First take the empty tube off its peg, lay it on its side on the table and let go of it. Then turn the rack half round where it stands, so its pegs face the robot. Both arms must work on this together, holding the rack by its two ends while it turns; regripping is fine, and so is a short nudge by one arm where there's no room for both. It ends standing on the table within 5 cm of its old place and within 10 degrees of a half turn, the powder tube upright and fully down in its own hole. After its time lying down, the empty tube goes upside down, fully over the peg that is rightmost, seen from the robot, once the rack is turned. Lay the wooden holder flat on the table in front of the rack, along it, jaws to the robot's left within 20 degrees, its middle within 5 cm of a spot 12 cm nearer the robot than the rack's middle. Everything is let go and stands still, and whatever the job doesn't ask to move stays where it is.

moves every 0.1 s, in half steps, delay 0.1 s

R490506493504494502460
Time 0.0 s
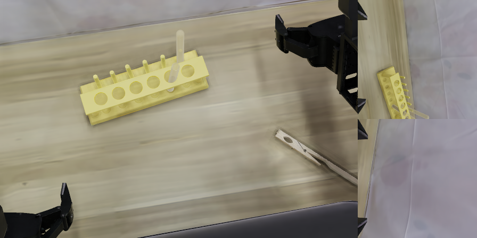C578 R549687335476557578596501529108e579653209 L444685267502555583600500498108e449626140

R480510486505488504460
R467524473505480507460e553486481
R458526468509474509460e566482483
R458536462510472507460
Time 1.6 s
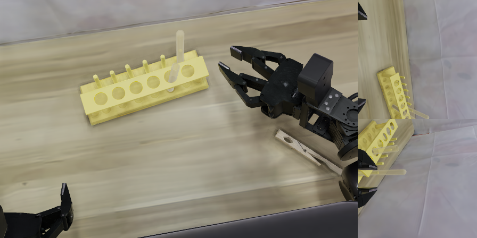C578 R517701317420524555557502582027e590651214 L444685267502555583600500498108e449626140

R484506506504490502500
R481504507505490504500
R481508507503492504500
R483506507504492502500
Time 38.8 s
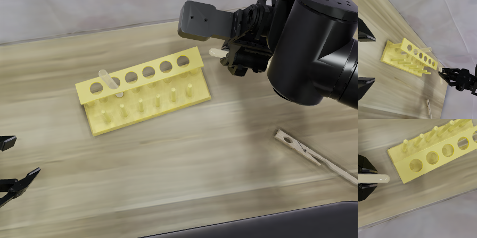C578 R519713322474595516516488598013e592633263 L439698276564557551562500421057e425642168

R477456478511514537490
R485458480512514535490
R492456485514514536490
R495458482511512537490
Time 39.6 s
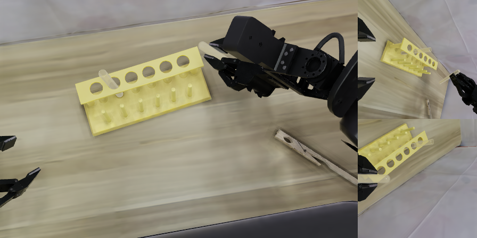C578 R512693317436565541540483590013e608639236 L439698276564557551562500421057e425642168

R497462483512514535490
R499466484513514533490
R493474483512514535490
R488482483512514535490
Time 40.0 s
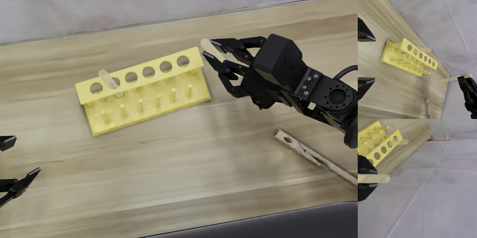C578 R510683314426542553552485584013e610640224 L439698276564557551562500421057e425642168

R483494481509512531490
R483500485508512529490
R486504489506510520490e461524466
R486510489504506515490e464520474
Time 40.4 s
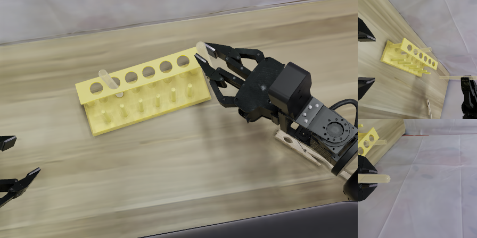C578 R507680311424521561561491579013e605644216 L439698276564557551562500421057e425642168

R489506495505506513490
R491508496503506512490
R488506492503506512490
R488508492504506511490
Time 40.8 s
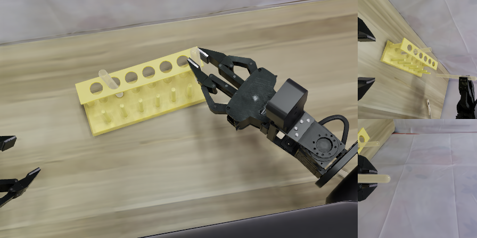C578 R504680310424510565564494576013e599647212 L439698276564557551562500421057e425642168

R490508493502504510490
R495508496
R500504500
hold
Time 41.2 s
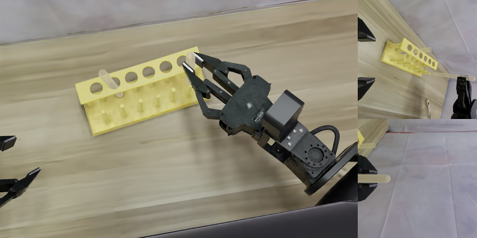C578 R502681309425505566566496575013e596649211 L439698276564557551562500421057e425642168

hold
R500510500
R498520499
R498522499
R498518499
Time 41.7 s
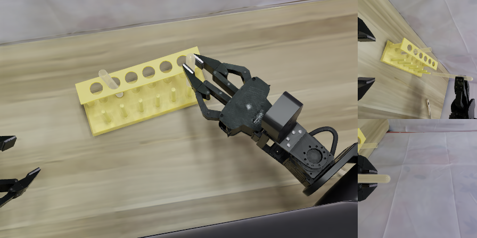C578 R502683309425505566566496575013e595649212 L439698276564557551562500421057e425642168

R500518500
R500520500
R499528502
R499534502
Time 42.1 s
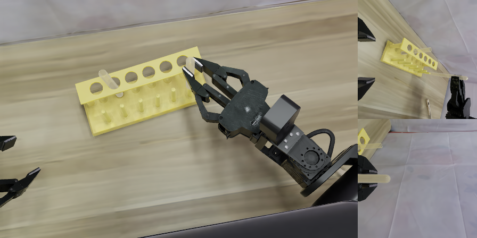C578 R502686309425505566566496575013e593650212 L439698276564557551562500421057e425642168

R500544500
R502544501
R501538503
R499530502
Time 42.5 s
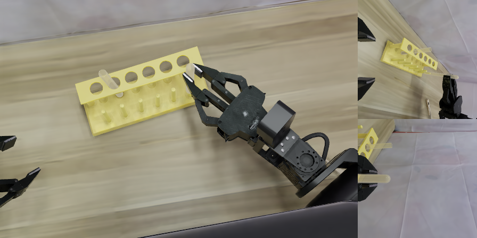C578 R503694309425505566566496575013e589652214 L439698276564557551562500421057e425642168

R499524502
R500522500
R500518500
R498516499e500500518
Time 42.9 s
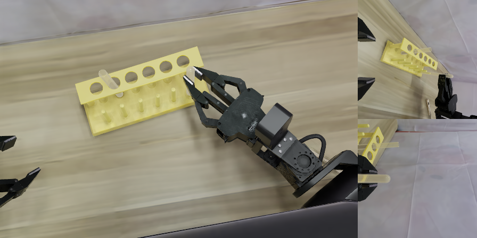C578 R503699309425505566566496575013e586652217 L439698276564557551562500421057e425642168

R497514501e501500521
R501516503
R502516501
R500510500
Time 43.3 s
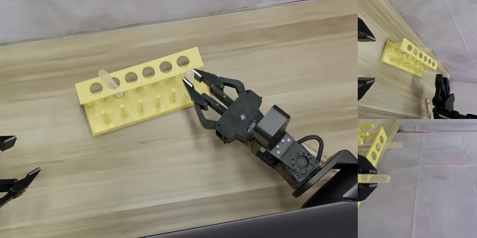C578 R503702309425505566566496575013e585653219 L439698276564557551562500421057e425642168

R498504499
hold
hold
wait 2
R500500500500500500519
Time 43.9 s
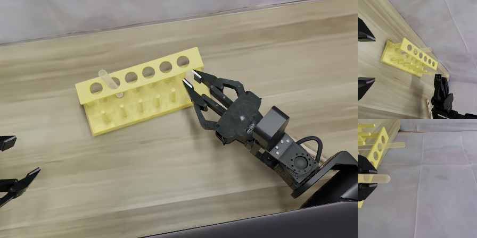C578 R502702309425505566566496575013e584653220 L439698276564557551562500421057e425642168

R500500500500500500519
R500500500500500500516
R500500500500500500505
hold
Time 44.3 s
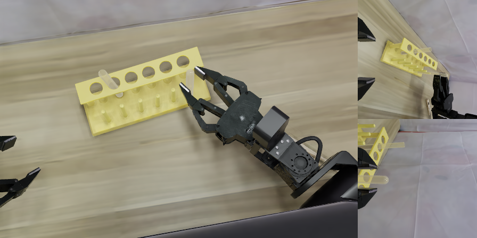C578 R502702309425505566566496575030e584653220 L439698276564557551562500421057e425642168

hold
hold
hold
R510494494500500500512
R519486485500500500512
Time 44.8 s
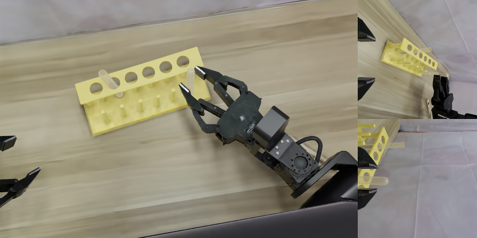C578 R502702309425505566566496575031e584653220 L439698276564557551562500421057e425642168

R533478474500502500509
R540472468
R536476471
R529480476
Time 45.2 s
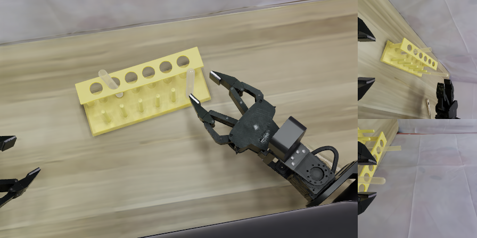C578 R508697304425505566566496575043e592650214 L439698276564557551562500421057e425642168

R517490488
R509498495
R504498502
R505498503
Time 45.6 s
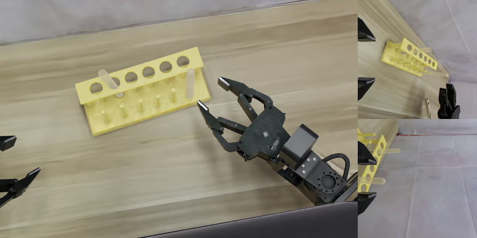C578 R510696301425505566566496575043e596649212 L439698276564557551562500421057e425642168

R505500503
R505500503
hold
hold
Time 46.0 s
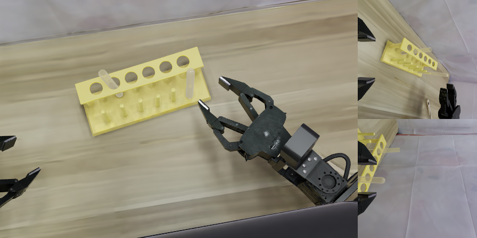C578 R511696302426505567566496575043e596649212 L439698276564557551562500421057e425642168

hold
R503504499499498497500e502498496
R511512492497496492500e504496482
R525526485492494485500e506494465
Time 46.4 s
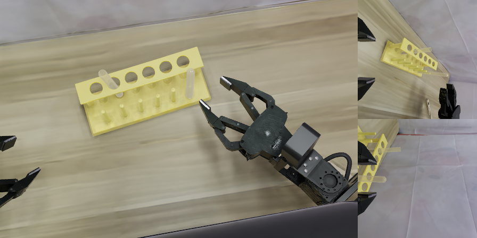C578 R511696302425507566566496575043e596648210 L439698276564557551562500421057e425642168

R544540477487492480500e506490447
R569550471484492474500e506486436
R598560463477494469500e511478427
R622562455472496466500e512472424
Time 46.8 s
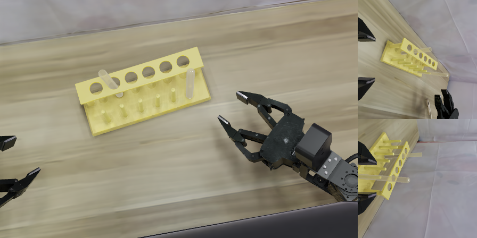C578 R521706296423526559559494580043e598646201 L439698276564557551562500421057e425642168

R638558444470498466500e510468425
R645550439472500466500e510466429
R637538437472502471500e509466440
R613526446476502477500e507472452
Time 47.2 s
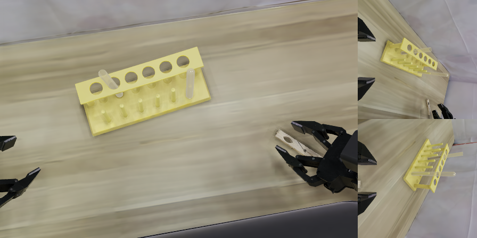C578 R548717285432555548556497583043e600641187 L439698276564557551562500421057e425642168

R570512465486502487500e503482470
R528504484496502494500e500492487
R503500495
hold
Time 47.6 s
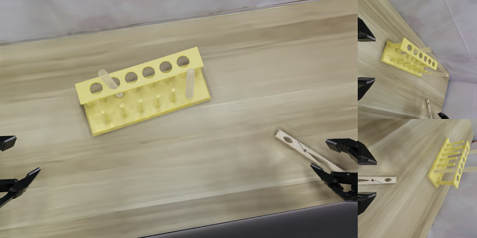C578 R560720279437564544557499582043e601637182 L439698276564557551562500421057e425642168

hold
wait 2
R496510505
R490518511
R485526517499498502500
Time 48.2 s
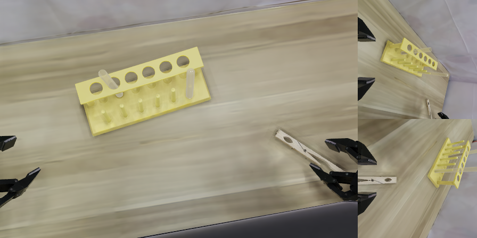C578 R560721279438565544557499582043e600638183 L439698276564557551562500421057e425642168

R481532520
R483534516500496500488
R482532514500498500488e500514531
R486528511500500500491
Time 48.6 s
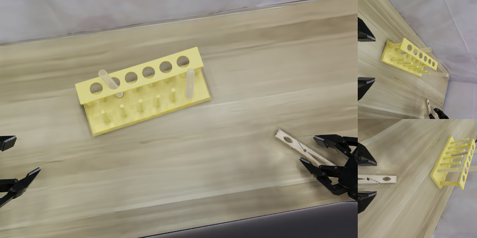C578 R557727282437564543556500583037e599641188 L439698276564557551562500421057e425642168

R488526507
R493516505500498500474
R496506503500500500475
R499500502500500500484
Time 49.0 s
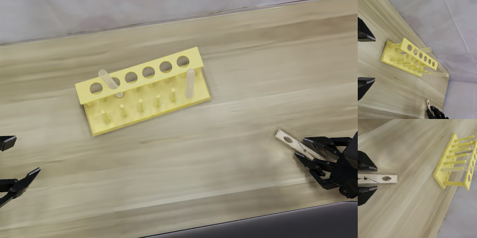C578 R555731284437564543556500583019e598643191 L439698276564557551562500421057e425642168

R498500499500500500493
R498500499500500500493
R498500499500500500493
R494486499
R487470498
R485462499
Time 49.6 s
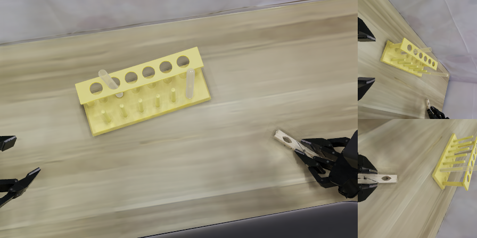C578 R555730284437565543556500583015e598643191 L439698276564557551562500421057e425642168

R485462499
R491476500
R498490499e511494501
Re510496503
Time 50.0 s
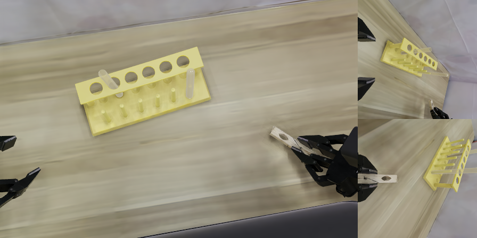C578 R552724284437564543556499583015e599641187 L439698276564557551562500421057e425642168

hold
hold
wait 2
R485500504500494500490
R471500506500490500490
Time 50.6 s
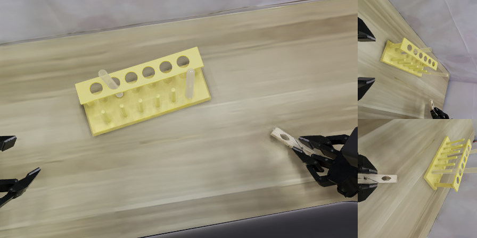C578 R552724284437565543556500583015e600641188 L439698276564557551562500421057e425642168

R453498510500484500490
R441500512500480500490
R435498515502480501490
R436500513502480501490
